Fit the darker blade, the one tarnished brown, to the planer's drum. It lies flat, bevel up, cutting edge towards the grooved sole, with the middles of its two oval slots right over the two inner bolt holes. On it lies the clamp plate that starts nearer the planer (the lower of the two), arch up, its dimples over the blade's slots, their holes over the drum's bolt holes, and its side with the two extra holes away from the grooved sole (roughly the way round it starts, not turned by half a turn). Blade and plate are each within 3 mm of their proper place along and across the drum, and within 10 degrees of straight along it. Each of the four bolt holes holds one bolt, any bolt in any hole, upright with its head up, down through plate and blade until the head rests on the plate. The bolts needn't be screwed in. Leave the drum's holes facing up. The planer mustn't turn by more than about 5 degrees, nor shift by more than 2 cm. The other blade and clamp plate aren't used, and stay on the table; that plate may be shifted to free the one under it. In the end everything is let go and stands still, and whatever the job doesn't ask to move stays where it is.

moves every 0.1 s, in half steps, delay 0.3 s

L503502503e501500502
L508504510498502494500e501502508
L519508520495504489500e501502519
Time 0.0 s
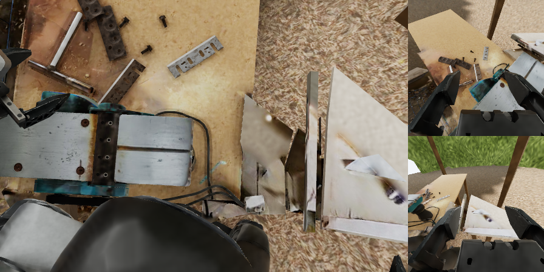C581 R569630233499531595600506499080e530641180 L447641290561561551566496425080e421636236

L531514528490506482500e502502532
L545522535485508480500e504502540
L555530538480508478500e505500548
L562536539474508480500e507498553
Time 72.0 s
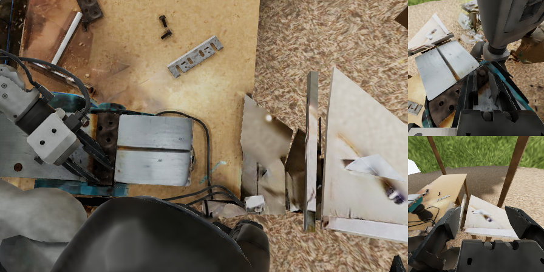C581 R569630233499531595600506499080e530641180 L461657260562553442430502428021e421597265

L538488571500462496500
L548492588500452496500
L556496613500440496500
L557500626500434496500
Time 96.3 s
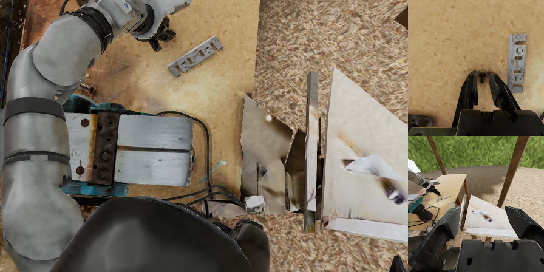C581 R569630233499531595600506499080e530641180 L482690327534593517551497414016e456617288

L499502498498500501489
L497488497500504504490
L494474496499508507490
L487470490497520519490
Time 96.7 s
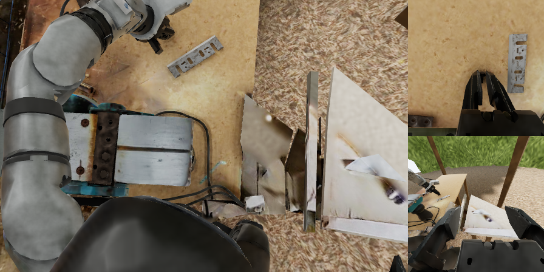C581 R569630233499531595600506499080e530641180 L482690327534593517551498414011e456617288

L479474487496530528490
L467480479494542542490
L459482474491548551490
L450490469490552558490
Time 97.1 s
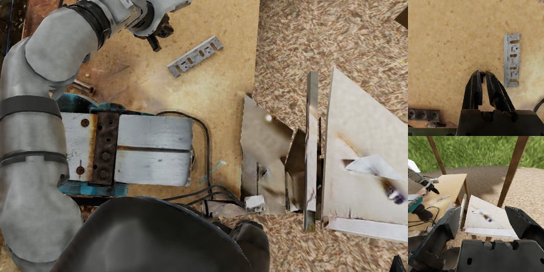C581 R569630233499531595600506499080e530641180 L481686326530594514545499411011e455614288

L446500464488554559490
L448506468489550557490
L452508474491544551490
L463506483494538544490
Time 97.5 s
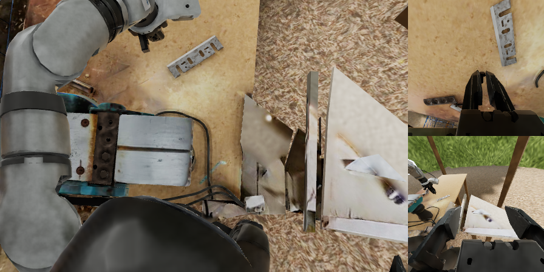C581 R569630233499531595600506499080e530641180 L475683322505600503518502402011e459609289

L467504488496532536490
L477510497499522524490
L484518502502512514490
L490514506503506507490
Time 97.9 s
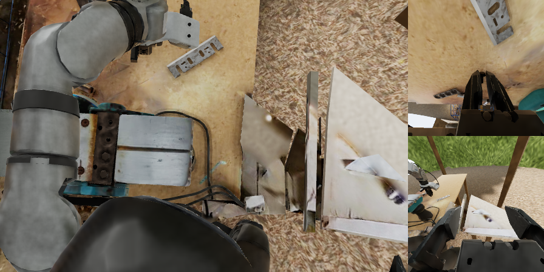C581 R569630233499531595600506499080e530641180 L468683318478598498492496400011e464608289

L493504509
L496496510
L497496508
L497496508
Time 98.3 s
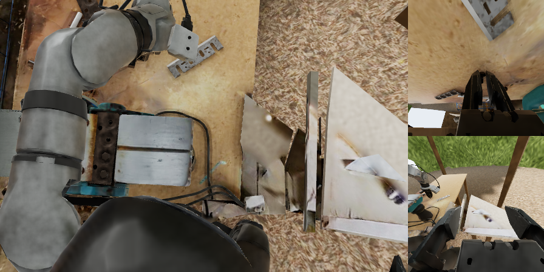C581 R569630233499531595600506499080e530641180 L466686317471596498485494401011e466611289

L496498506
L498498505
hold
hold
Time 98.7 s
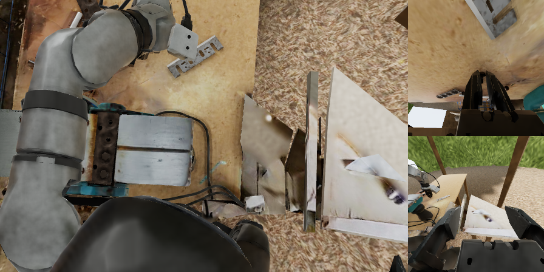C581 R569630233499531595600506499080e530641180 L465686317470595499485495401011e466611289

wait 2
L504506498
L508514499
L506516500
L503514501
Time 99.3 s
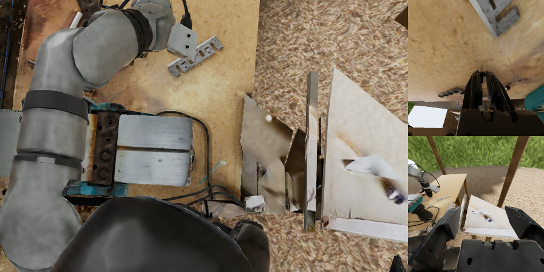C581 R569630233499531595600506499080e530641180 L465685318470595500484495401011e466611289

L500506500
hold
L501502497499500498514
L500502500499500498510
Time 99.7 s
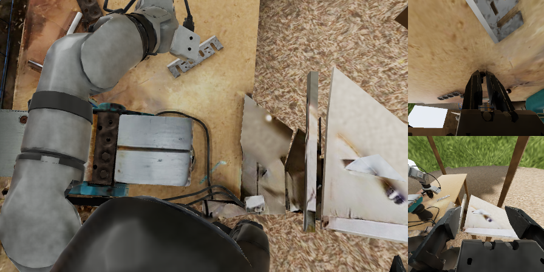C581 R569630233499531595600506499080e530641180 L466688318470595501484495401011e467613288

L500502500499498498508
hold
hold
hold
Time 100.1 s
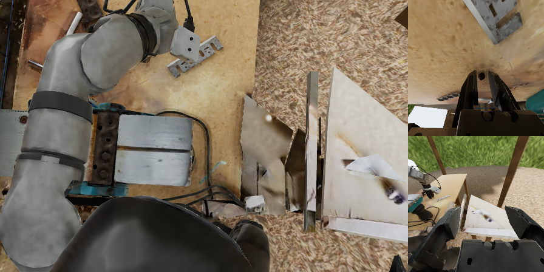C581 R569630233499531595600506499080e530641180 L466688318470595500484495401021e467613288

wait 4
L493500499498502501500
L485500500
L487502499
L493502499
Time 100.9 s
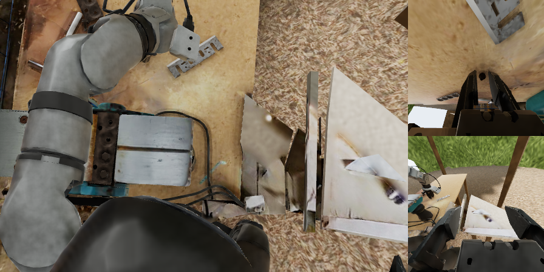C581 R569630233499531595600506499080e530641180 L466688318470596500484495401021e467613288

L499502498501504502479
L499500498501502502479
L498500501501502502489
L498500501501502502489
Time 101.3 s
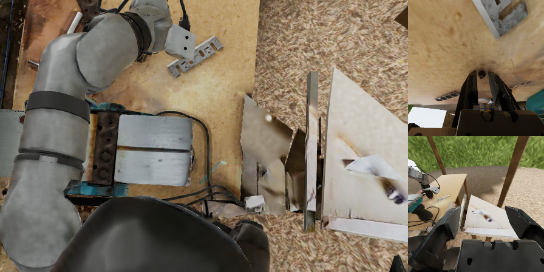C581 R569630233499531595600506499080e530641180 L464688318471596499484494401016e466613289

L498500501500502500489
hold
hold
hold
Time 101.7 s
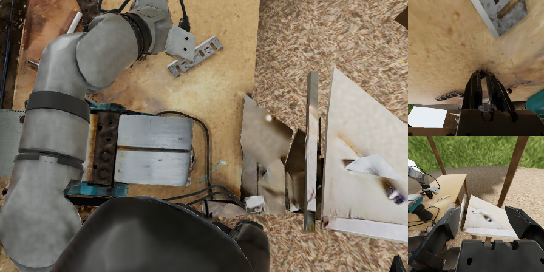C581 R569630233499531595600506499080e530641180 L464688318470595500484495401011e466613289

hold
L502482499
L502466499498500496490
L503450497490502480490
L507448491484506466490
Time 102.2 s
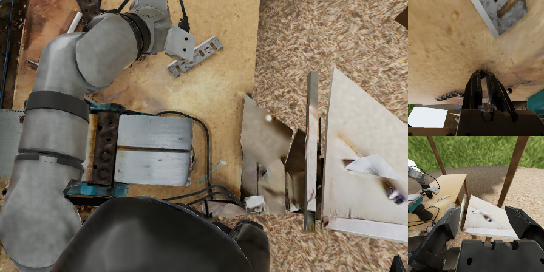C581 R569630233499531595600506499080e530641180 L464688318470595500483494402011e465612289

L515432479477512449490
L525420466474518437490
L525404451474522428490
L526398437477526423490
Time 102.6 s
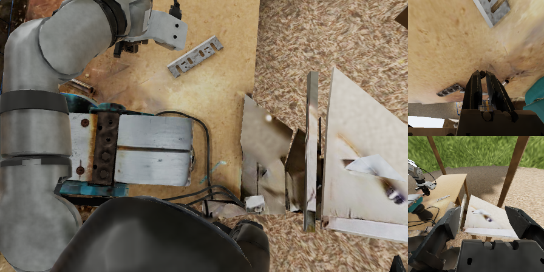C581 R569630233499531595600506499080e530641180 L462680318483598495483492402011e457605289

L523396421479528420490
L519398412482528421490
L516412394481528423490
L513422380483528427490
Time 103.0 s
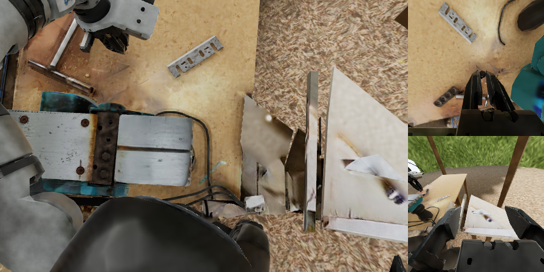C581 R569630233499531595600506499080e530641180 L462665311522596481471488405011e439597283

L509442377484526435490
L507454382487522443490
L507466397488518455490
L504470412489514463490
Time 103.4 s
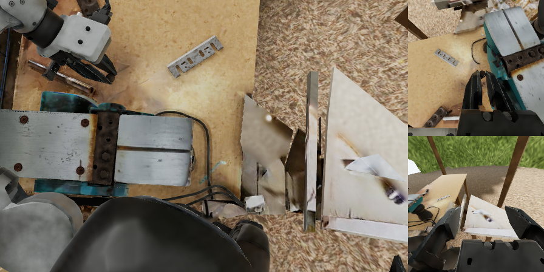C581 R569630233499531595600506499080e530641180 L461654293555576466455493411011e425596271

L505486439492510475490
L505498459494506481490
L507502480497502488490
L505498491497500493490
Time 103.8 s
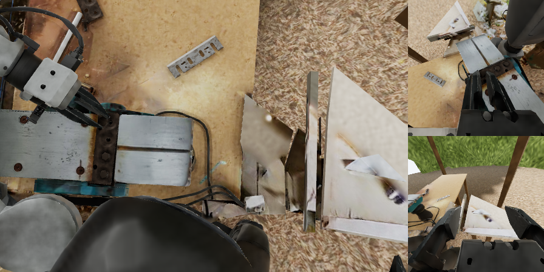C581 R569630233499531595600506499080e530641180 L461650276568559456446499416011e420596262

L506496498
L504496498
L504496500
L504496500
